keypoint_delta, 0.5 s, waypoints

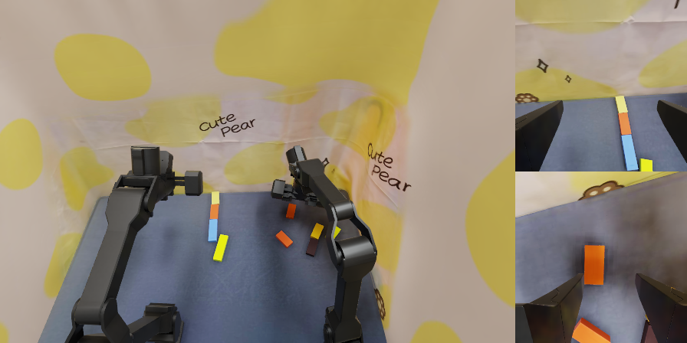R 135 786 498, 4 97 23, 97 1 -22, 46. L -238 588 454, 3 65 76, 100 0 -4, 86. Camera 877, -1 78 63, 100 1 0

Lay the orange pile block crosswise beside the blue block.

R485534521494504479501503473
